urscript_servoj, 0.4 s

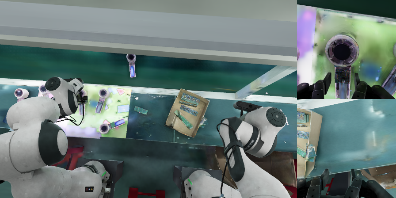R joints -24 -33 5 -166 4 132 -13, 304 -411 203, 0 0 -100, -18 -98 0, 48. L joints 2 11 14 -151 -8 161 16, 403 441 51, 0 0 -100, 14 -99 0, 50. Camera 170 4 1181, 25 2 -97, 8 -100 0
servoj([-0.4166, -0.5808, 0.0875, -2.8915, 0.0670, 2.3048, -0.2228]) # right
rq_move(118) # right
servoj([0.0426, 0.1860, 0.2523, -2.6384, -0.1422, 2.8134, 0.2777]) # left
rq_move(112) # left

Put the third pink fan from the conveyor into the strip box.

servoj([0.0043, 0.0228, 0.2754, -2.6324, -0.0141, 2.6585, 0.1511]) # left
rq_move(98) # left
